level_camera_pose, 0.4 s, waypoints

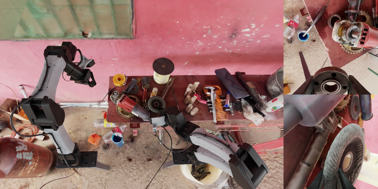R 118 840 334, -41 60 68, -17 -79 59, 15. L -254 713 437, 42 91 1, 87 -40 -29, 38. Camera 914, 2 89 46, 100 -2 0
R530710334459560568483421559015 L436678359542591501587460471038

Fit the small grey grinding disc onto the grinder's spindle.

R516694336463539584489408538000 L436678359541591501587461470000
